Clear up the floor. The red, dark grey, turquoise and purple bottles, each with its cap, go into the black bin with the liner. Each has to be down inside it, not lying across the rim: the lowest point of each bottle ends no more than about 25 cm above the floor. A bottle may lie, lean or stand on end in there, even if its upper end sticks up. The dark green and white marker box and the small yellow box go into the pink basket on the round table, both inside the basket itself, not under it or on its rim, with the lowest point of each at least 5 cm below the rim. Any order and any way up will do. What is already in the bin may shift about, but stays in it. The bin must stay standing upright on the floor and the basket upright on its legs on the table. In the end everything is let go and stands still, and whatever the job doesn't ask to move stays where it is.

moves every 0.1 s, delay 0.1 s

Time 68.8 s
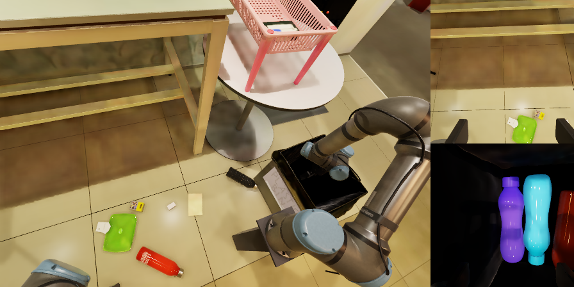C560 R671760344478596485588526540088 L369585278483588545594501534088

R482439504503497498500
R478441503504496497500
R476442501504496497500
R470445499504496496500
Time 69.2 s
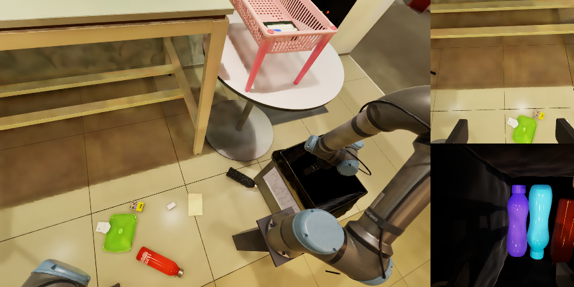C560 R665739345482598489587522545088 L369585278483588545594501534088

R467448497504497496500
R460453494504497496500
R458456493504497496500
R458463492503497495500
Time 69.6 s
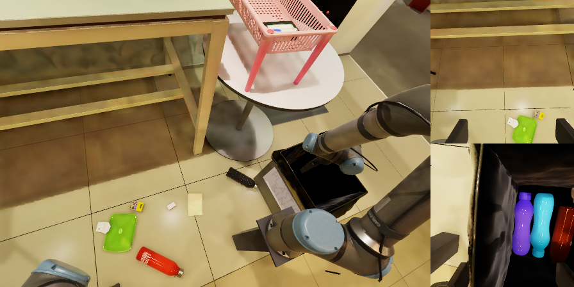C560 R652720343487599493585515550088 L369585278483588545594501534088

R461468492503498495500
R469477494502499496500
R475482495502499497500
R488491497
